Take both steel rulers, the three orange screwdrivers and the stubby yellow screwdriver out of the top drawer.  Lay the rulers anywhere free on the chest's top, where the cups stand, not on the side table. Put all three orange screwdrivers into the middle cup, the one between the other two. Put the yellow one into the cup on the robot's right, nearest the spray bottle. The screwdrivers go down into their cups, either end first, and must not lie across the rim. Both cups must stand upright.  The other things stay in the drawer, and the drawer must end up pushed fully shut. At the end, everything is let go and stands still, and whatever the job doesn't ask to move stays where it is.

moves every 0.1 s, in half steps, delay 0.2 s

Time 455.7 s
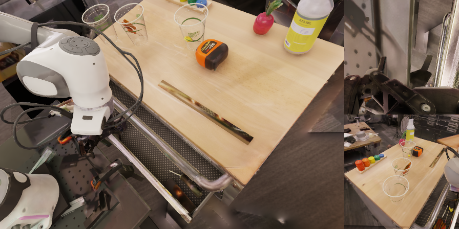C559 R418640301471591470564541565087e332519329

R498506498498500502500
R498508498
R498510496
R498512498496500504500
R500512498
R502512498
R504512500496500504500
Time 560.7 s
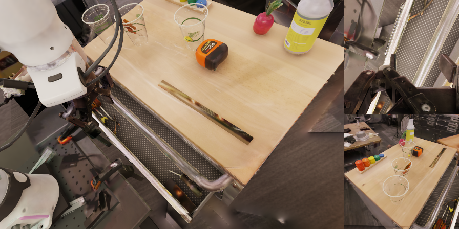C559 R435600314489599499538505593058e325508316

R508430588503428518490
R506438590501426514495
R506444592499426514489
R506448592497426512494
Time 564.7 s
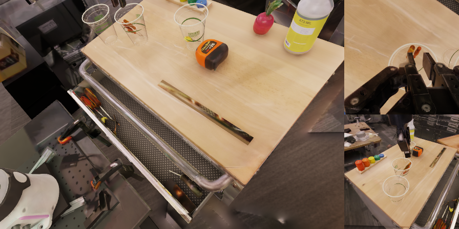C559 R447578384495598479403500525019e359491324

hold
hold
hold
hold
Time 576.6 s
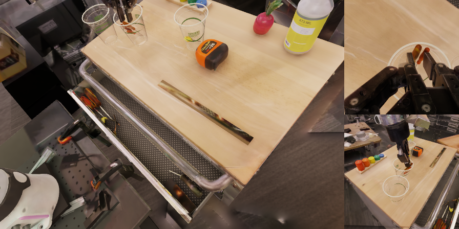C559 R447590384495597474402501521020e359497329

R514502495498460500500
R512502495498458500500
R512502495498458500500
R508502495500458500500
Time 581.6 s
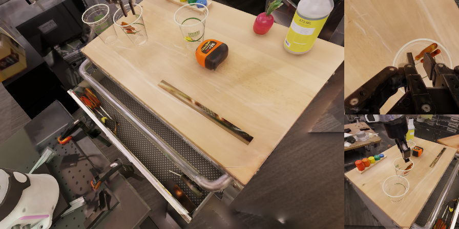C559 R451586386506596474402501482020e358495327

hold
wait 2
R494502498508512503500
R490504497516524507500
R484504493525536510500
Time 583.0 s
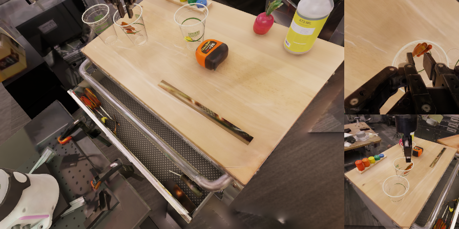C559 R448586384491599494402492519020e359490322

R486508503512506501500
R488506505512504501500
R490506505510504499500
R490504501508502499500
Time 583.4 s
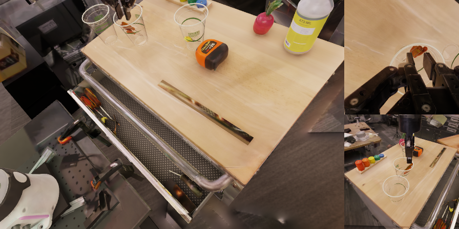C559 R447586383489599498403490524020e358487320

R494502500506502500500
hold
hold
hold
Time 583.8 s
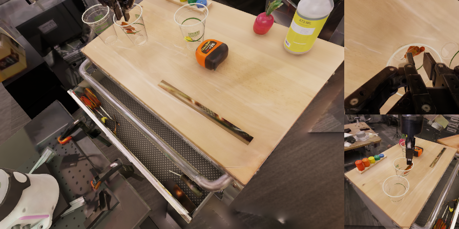C559 R446587383489599502404489525020e357486318

hold
hold
hold
hold
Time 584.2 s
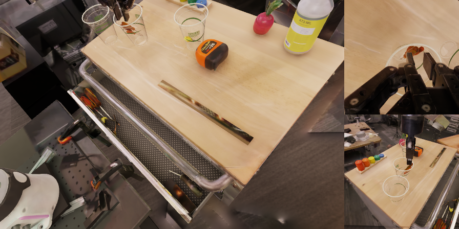C559 R446587383489599503404489525020e358485317

hold
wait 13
R500504498
R500508498
R498510498
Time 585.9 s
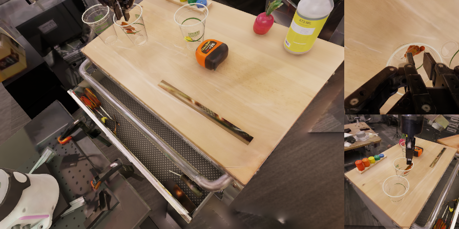C559 R446587383490599503404490525020e357486318

R498514498
R498514500
R498514500
R500512500
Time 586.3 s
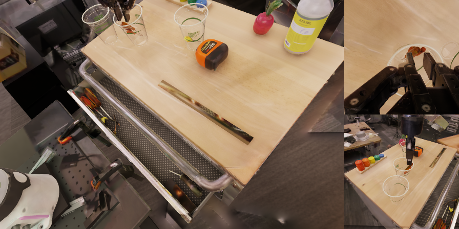C559 R446587383490599502404490525020e357486318

R500510500
R500508500
R500508500
R500510500
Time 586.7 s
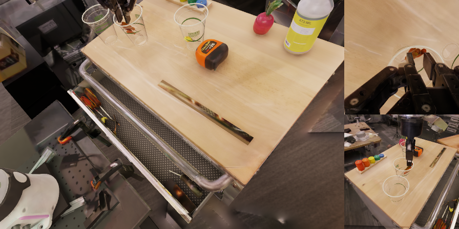C559 R446589383490599502404489526020e357487319

R500510500
R500510500
R500510498
R500508498
R500508498
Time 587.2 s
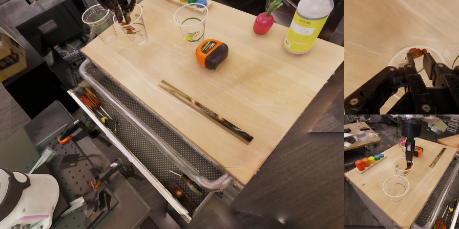C559 R446589383489599502404489526020e357487319

R500506498
R500506498
R500506498
R500504498
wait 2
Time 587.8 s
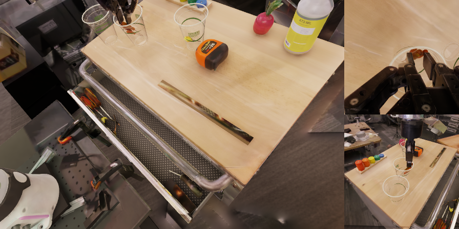C559 R446590383490599502404489526020e357487319

hold
hold
R498498500500500502495
R498498500500500502495
hold
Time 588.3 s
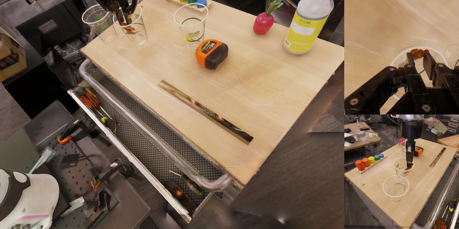C559 R446590383490599502404489525020e357487319

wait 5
R496498502
R496498502
R496498502
R498498502
hold
hold
hold
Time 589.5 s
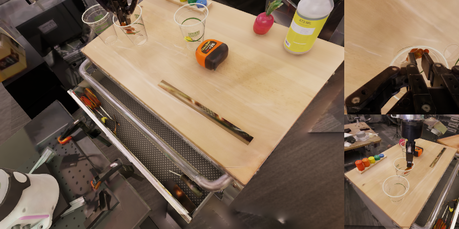C559 R446590383489599503404489525015e358487319

hold
hold
hold
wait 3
R502500502
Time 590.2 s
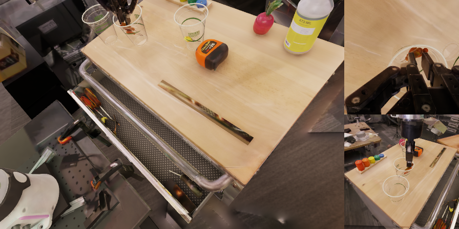C559 R446590383488599503404488525015e358487319

R502498506
R505498508
R505498510
R509500517498504494500
R510502523497506492500
R512504531495510488500
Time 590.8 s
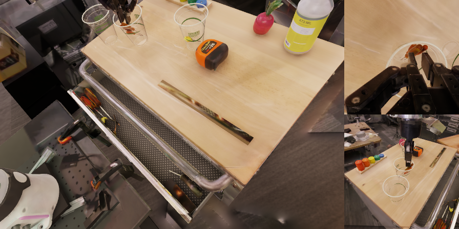C559 R446590385488599503404488525015e359487319

R516506535493512484500
R523508539493514480500
R524512537491514479500
R524512527493512480500
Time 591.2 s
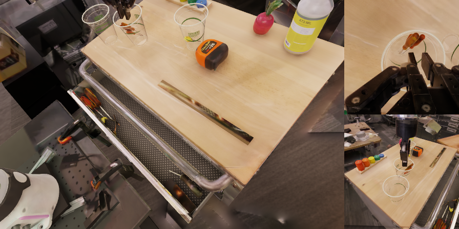C559 R446589389490599503404489526015e359488321

R526512524493512482500
R527510522495512482500
R525508520497510484500
R523508517497510486500
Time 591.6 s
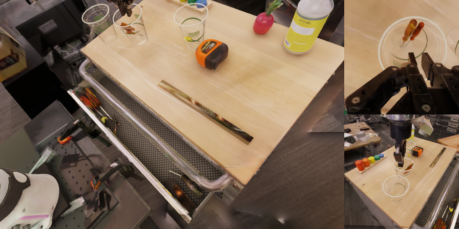C559 R447590393495600501405495530015e357491323

R521508515497508488500
R521506515499508490500
R519506515499508490500
R519506515499508490500
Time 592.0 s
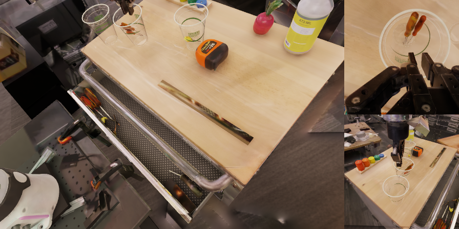C559 R448590394497600500405497531015e357493325

R517506515499508492500
R517506515499506492500
R515506515499506492500
R515506513499508492500
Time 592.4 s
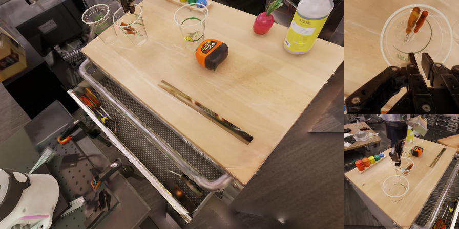C559 R449590395497600500405497532015e358493325

R513506513499508492500
R513506511499508492500
R513508511499506492500
R511508509499506492500
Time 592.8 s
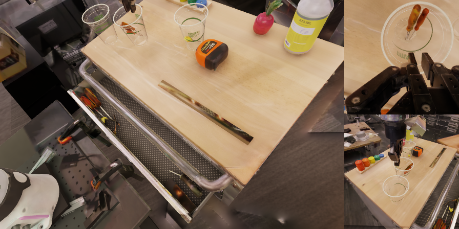C559 R449590396498600500406498533015e358494326

R511508509499506492500
R510506507500506494500
R510506507500506494500
R510506507500506494500
R510504505500504494500
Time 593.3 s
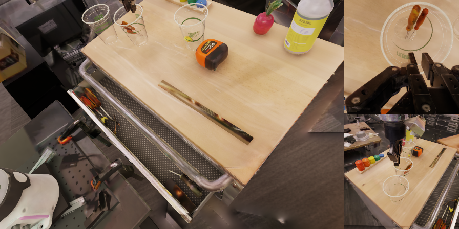C559 R449590397498600500406498533015e358494326

R508502503
R504500502
hold
R500496498
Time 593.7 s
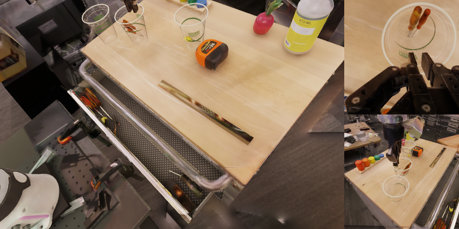C559 R451591398501600499406501535015e357496328

R498496498
R498496498
R498496498
R498496498
R496496498
R496498498
R494498498
R494498498
R494498498
R494500498
R494500498
R496500498
R496500496
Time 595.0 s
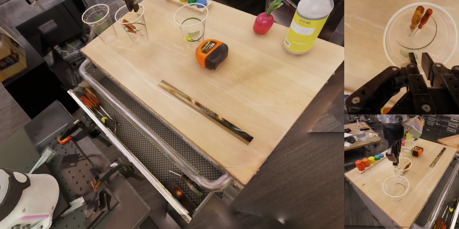C559 R451591398502600499407502536015e357496328

R498500496
R498500496
hold
R495494490493506508500
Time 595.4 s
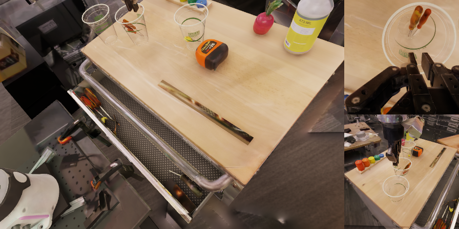C559 R451591398501600500407501536015e357496328

R495488484485512515500
R493482478477518521500
R501476480471520522500
R507472480469522524500
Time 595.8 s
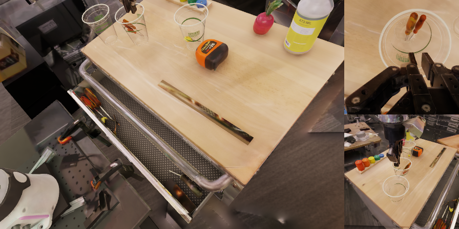C559 R449590396496600497408498538015e358496328

R507476482467522524500
R509484489473516516500
R512494495480510507500
R512500499484506501500
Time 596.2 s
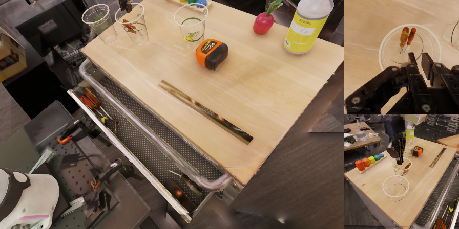C559 R447586392481597487413489548015e365496330

R508504499486502499500
R508506499488502497500
R510506497488502497500
R512506499490502497500
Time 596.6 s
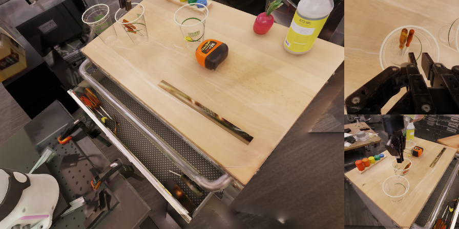C559 R447585392479597486414489550015e368497331

R512506499492500499500
R508504501
R504502502
hold
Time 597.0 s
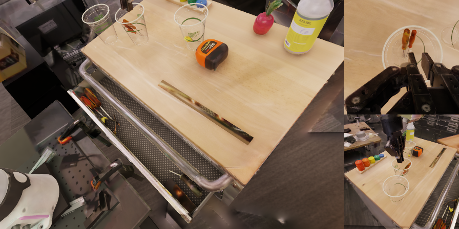C559 R448586392480596481414492551015e369498332

R498496500
R496496500
R496496498
R496496498
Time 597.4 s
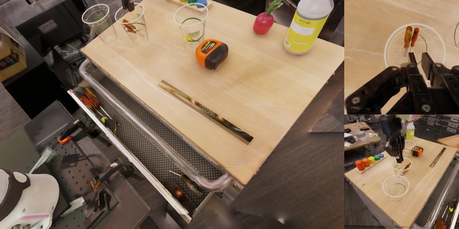C559 R449586392480596480414493551015e370500333

R496496498
R496496498
R496496498
R496498498
R496498498
R496498498
R496498498
R496498498
R496500498
R498500498
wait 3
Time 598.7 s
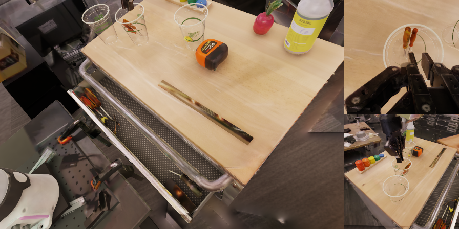C559 R449586392480596481414492551015e370499333

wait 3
R499500490500494496500
R497500480500486494500
R494500472497480490500
R494500468499474490500
R496502470499474490506
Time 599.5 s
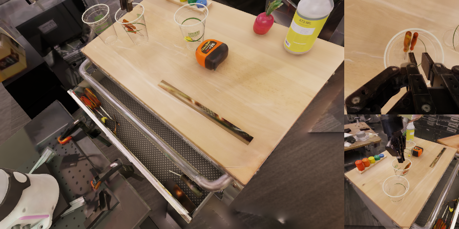C559 R448586390481596479413494549015e368499332

R498502472499476490506
R502502476499478492505
R505504480502482494500
R505508482502486494500
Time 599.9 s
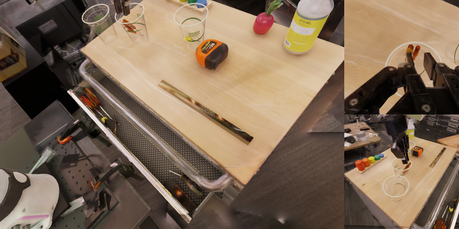C559 R446585386487596475409498541022e363497330

R507508488504488496500
R507508490504490496500
R507510492504492496500
R508506495504494498500
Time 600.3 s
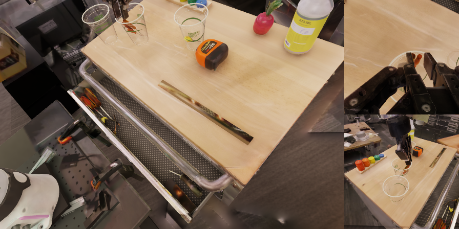C559 R445586383490596474407500536022e360496328

R510504499504494498500
R510502503504494498500
R512500505504494498500
R510500505504494498500
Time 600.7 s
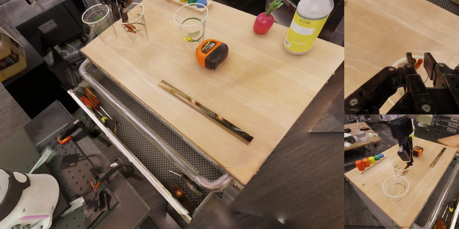C559 R445587382490596474407500536022e359496328

R510500505504494498500
R508500503
R506500502
hold
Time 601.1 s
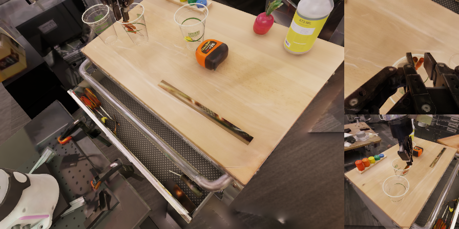C559 R446587382491596475406500534022e359496328

hold
hold
R498502500
R498504500
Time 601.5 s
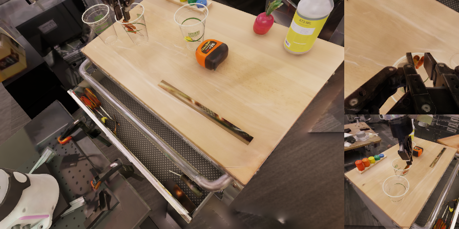C559 R446587382492597476406500533022e359495328

R500504500
R500506500
R500506502
R500508502
R500508502
R500510502
R500510502
R500510504
R500510504
R500508504
R500508504
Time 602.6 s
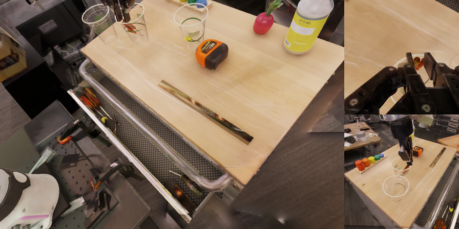C559 R446588382492597475406500533022e359495328

R500508504
R500506504
R502506504
R502504502
R504504502
R504502502
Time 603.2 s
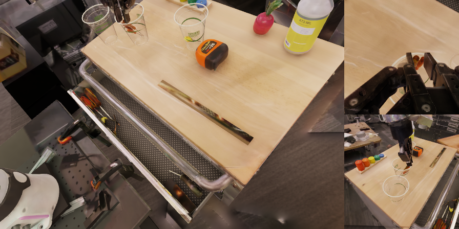C559 R446588382492597475405500532022e358495328

R504502502
R502502502
hold
R500500504
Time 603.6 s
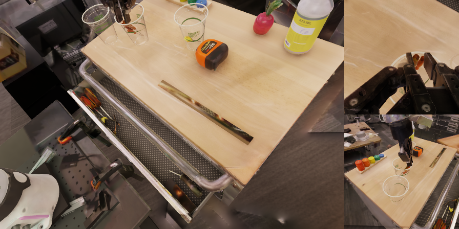C559 R446588382492597475406500533022e359495328

hold
hold
hold
hold
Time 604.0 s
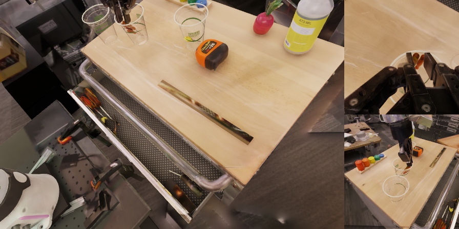C559 R446589382491597476406500533022e359496328

hold
R502500502498500498478
R502500502498500498478
R502498502498500498481
R502498500500502500491
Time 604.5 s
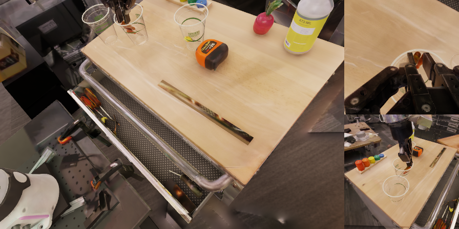C559 R446589382492597476406500533014e359496328

R502498498500502500491
R500498498500502500492
hold
hold
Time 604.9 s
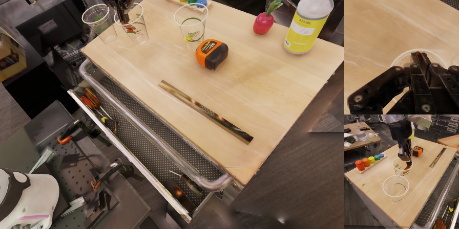C559 R446589382492597475406501533008e359496328

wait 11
R498498500
R498496500
R500494500
R500492502
R500488504
R500484504
R500480506
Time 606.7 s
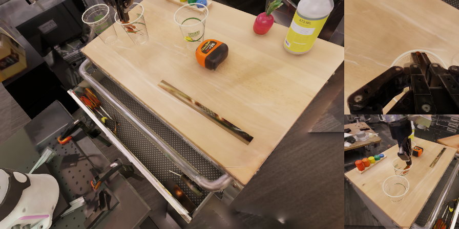C559 R446588383493597476406501533008e358496328

R502478506
R502478504
R504478504
R504484500
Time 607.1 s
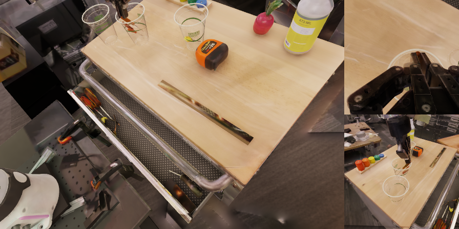C559 R446586384493597476406501533008e359496328

R504488498
R504494496
R504496496
R504496496
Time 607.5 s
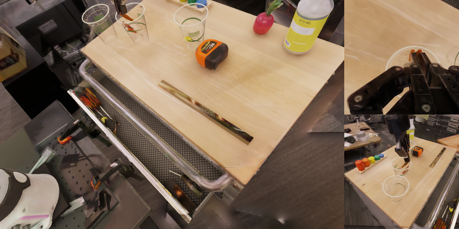C559 R446584385493597477406501534008e359496328

R504496496
R506496496
R506498496
R504498496
hold
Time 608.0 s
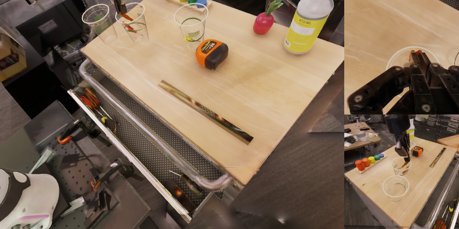C559 R447583384493597476406501534008e359496328

hold
R496502502
R496502502
hold
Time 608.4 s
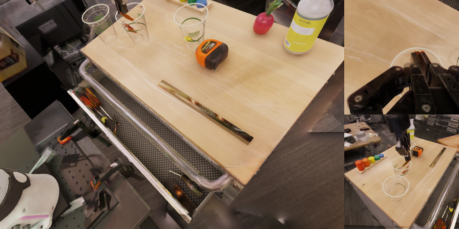C559 R447583384493597475406502534008e360496328

hold
hold
hold
hold
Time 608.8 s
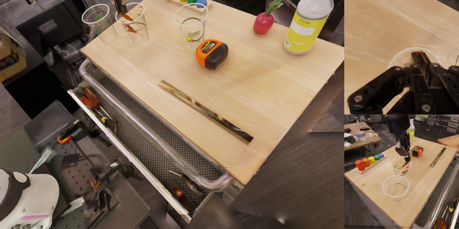C559 R447583384492597475406501533008e360496328

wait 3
R500488496
R500474494
R500448494
R498422494
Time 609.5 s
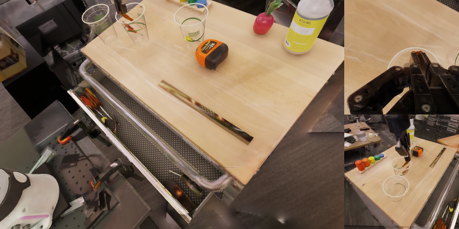C559 R447583384492597475406501533008e360495328

R494402494504500500492
R490394497
R486392495
R486394495504500500492
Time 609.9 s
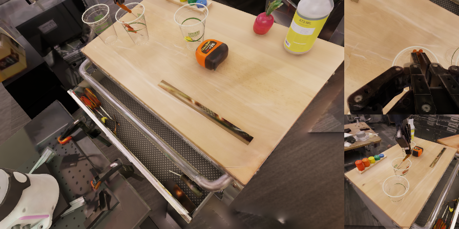C559 R448573384493597476406501533008e361492325

R489410485508494499492
R492426474514488499492
R495458456522476499492
R498488440530466500492
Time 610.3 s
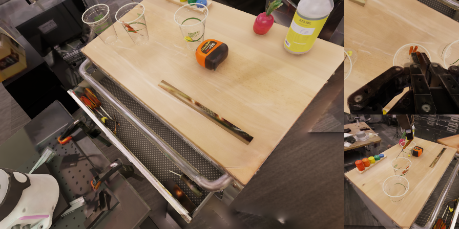C559 R449559383494598479406501533008e361487321

R501514430538460502492
R503530424540456501492
R503536426544456501492
R504536432546456501492
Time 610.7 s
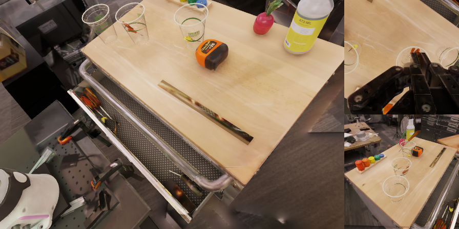C559 R450554375497599490402499521008e356481312

R506532433546456501492
R508528435548456499492
R512526439548456497492
R514526441548456495492
